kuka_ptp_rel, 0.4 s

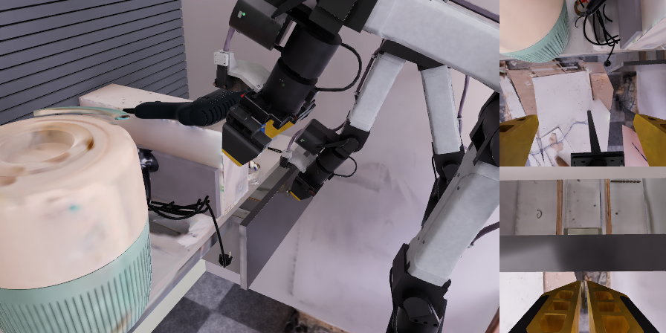R joints 11 110 37 16 7 9, 362 -152 -44, 54 0 -84, 1 -100 1, 4. L joints 12 77 97 -84 7 13, 272 249 314, 46 -1 -89, -3 -100 0, 94. Camera 16 721 591, 42 -75 -51, -87 -49 0

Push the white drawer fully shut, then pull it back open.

R: PTP_REL {A1 -0.63, A2 3.14, A3 4.32, A4 0.03, A5 -0.27, A6 -0.60}
R: GRIP(0.0)
